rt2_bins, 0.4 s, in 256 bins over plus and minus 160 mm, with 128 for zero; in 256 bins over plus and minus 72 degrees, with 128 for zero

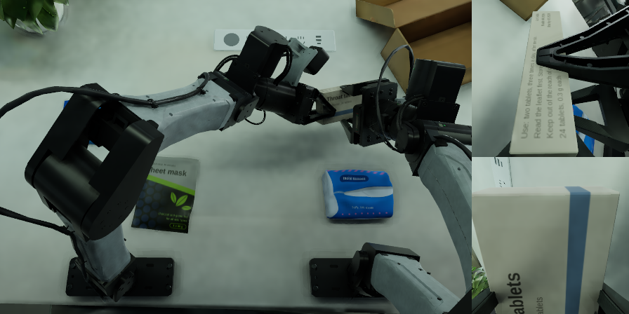R 312 -200 121, 62 35 -70, -72 -9 -68, 60. L 301 -157 120, 0 -89 -46, -62 -36 70, 24. Camera 2 2 717, 32 1 -95, 0 -100 -1

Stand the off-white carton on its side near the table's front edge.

0 128 128 128 128 128 128 113 128 128 128 129 128 128 115
